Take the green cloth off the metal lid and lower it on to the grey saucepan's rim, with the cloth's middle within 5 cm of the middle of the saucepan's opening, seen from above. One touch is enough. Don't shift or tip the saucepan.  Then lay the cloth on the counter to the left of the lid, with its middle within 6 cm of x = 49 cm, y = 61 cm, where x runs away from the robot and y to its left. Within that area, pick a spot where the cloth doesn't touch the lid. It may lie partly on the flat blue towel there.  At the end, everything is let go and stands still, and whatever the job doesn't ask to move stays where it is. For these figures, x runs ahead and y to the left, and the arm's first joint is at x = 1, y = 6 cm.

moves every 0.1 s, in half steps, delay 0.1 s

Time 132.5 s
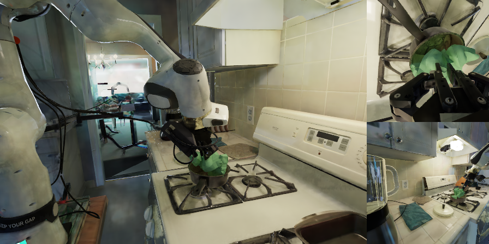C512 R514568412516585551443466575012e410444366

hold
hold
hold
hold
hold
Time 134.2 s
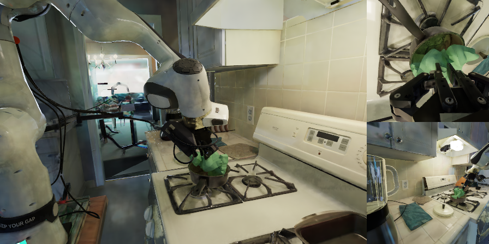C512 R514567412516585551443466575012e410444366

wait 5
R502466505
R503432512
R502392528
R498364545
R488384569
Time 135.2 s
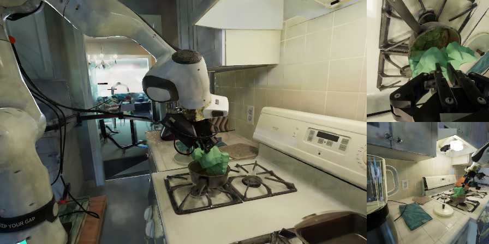C512 R515559414517585550442468575012e406443365

R477416585
R469452596499502507490
R466482599498502510490
R470498597495502509490
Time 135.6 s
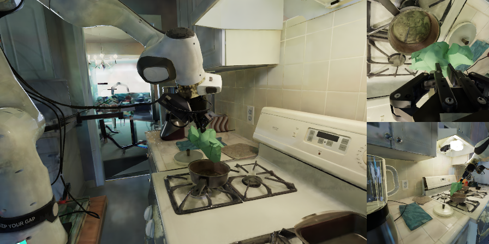C512 R512546425518584552441467574012e398442363

R475504595494504507490
R490504569494504505490
R491506572494506505490
R494508578494506505490
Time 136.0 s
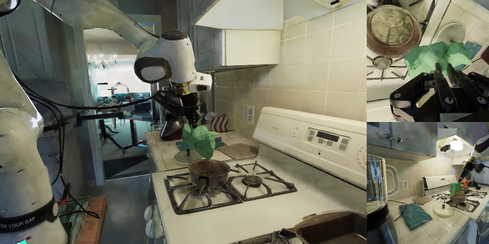C512 R506545438515585551442466574012e397442365

R491508592493506508490
R497510576494504507490
R497510580494504507490
R497510585494506505490
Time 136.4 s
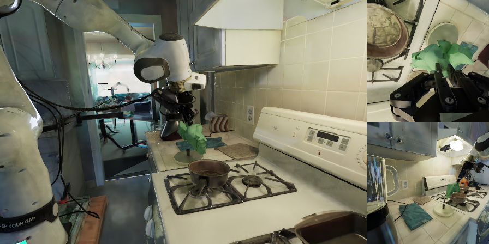C512 R502545448514586549443466575012e398442367

R493510596492506506490
R497510580494506505490
R495510586494504507490
R496512588494504507490
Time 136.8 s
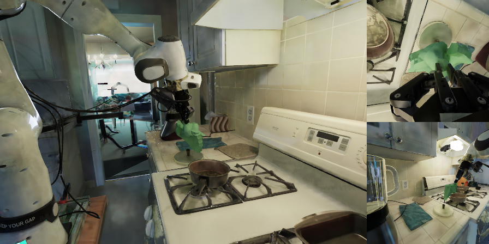C512 R499545458513587547443467576012e400443370

R492512598494506507490
R496512583494506507490
R494512588496506506490
R493512591494506507490
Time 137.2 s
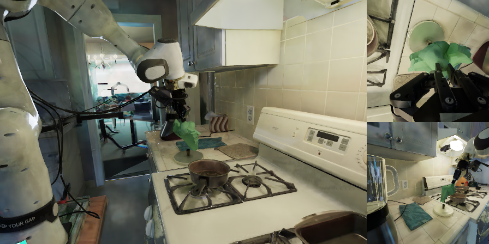C512 R496545469511589545444468577012e403443373

R489512602494506507490
R495510586496504506490
R493512591497504508490
R492512594497504508490
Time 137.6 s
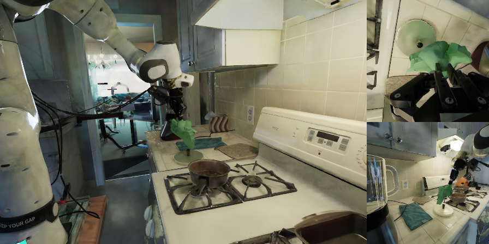C512 R492545480510590543445469578012e407444376

R488512604495506509490
R492512587495504509490
R489514591495504509490
R487514592494504511490
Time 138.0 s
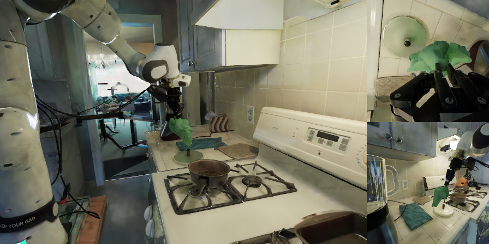C512 R489545491509590542446470578012e411446381

R484514600494506511490
R487512583494504511490
R484514586494504511490
R483514589492504512490
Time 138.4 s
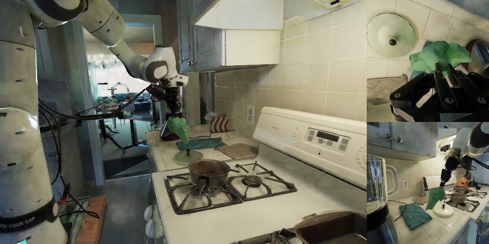C512 R486545502508591541446469579012e415448386

R481514599490504511490
R486514581492504510490
R486526585492506510490
R488538585492506510490
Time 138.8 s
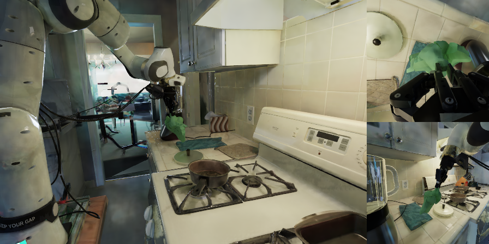C512 R482545513506592539447470579011e419452391

R485548593492506510490
R491542572492506510490
R498562558492506510490
R504580542492506510490
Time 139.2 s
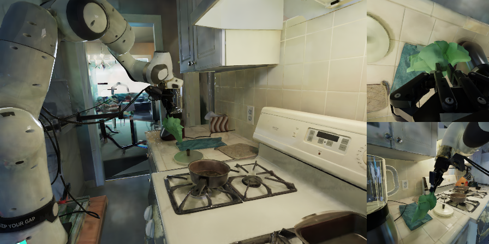C512 R478549523503593537448470580011e423456398

R506596537489506509490
R505608524489506509490
R505612515491506509490
R505614506493506508490
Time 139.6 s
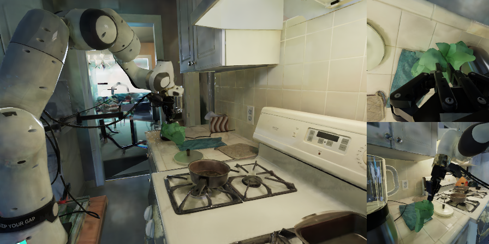C512 R477561526500594534449471581011e427461404

R510584507495508504490
R506580493495506504490
R498580481495506504490
R493584470495506504490
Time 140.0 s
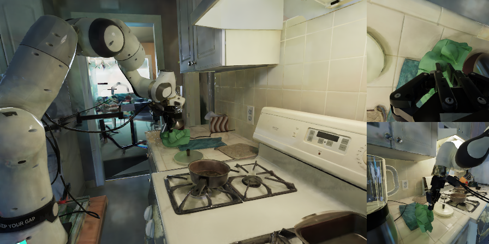C512 R477573525497595531450472582011e430466407

R494574472495506504490
R493566470497506503490
R493554470
R493548470
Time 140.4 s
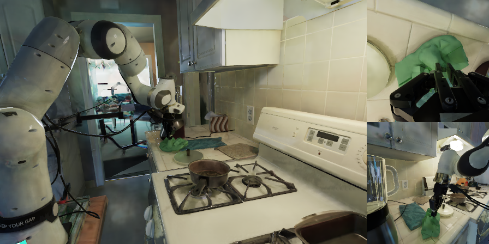C512 R475582521497596529451473583011e431467408

R494542472
R495536474
R496528477
R495524480
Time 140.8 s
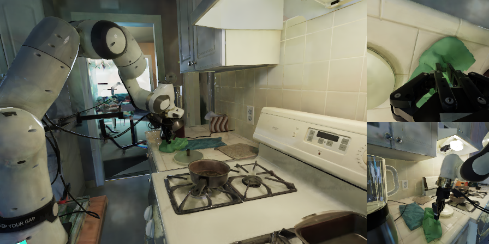C512 R474587518497596529452473583011e432467407

R495522480
R493522479
R493522479
R494520481
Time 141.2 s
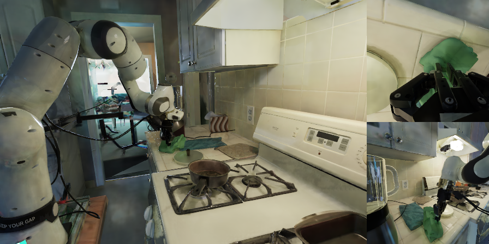C512 R474589516498596529452473584011e432467407

R494516483
R493514485
R493512485
R493512485
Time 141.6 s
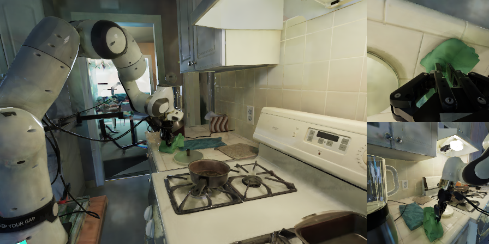C512 R474590516498595530452473584011e432467407

R493512485
R493512485
R494512487
R494512487
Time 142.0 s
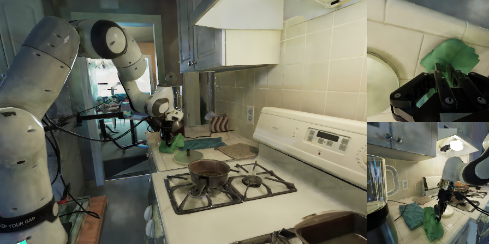C512 R474590515498595530453473584011e432467407

R493510490
R494510492
R495510494
R495510494
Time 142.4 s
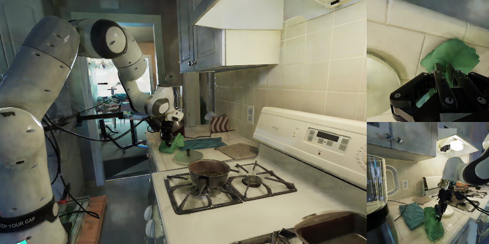C512 R474590515498595530453473584011e432466406

R495510494
R495510494
R495510494
R495510494
R496510495
R494510496
R495510498
